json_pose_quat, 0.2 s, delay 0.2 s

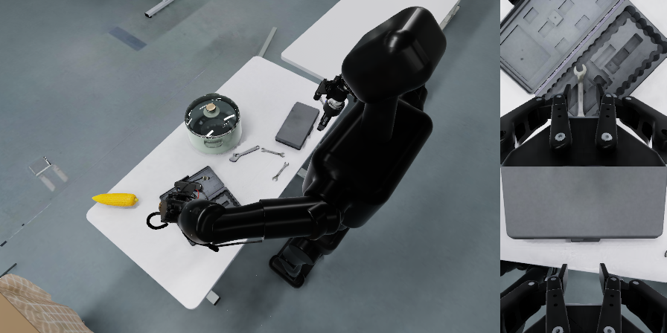R 256 -305 80, 17 4 -99, 23 -97 0, 43. L 368 347 72, 15 -24 -96, -85 -53 0, 39. Camera -53 507 1113, 34 -37 -86, -75 -66 -1
{"right": {"position": [0.256, -0.305, 0.080], "rotation": [0.010, -0.990, -0.116, -0.085], "gripper": 0.043}, "left": {"position": [0.368, 0.347, 0.072], "rotation": [0.068, 0.867, -0.478, 0.125], "gripper": 0.039}}

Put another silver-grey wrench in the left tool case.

{"right": {"gripper": 0.044}, "left": {"position": [0.356, 0.289, 0.092], "rotation": [0.082, 0.844, -0.513, 0.131], "gripper": 0.049}}
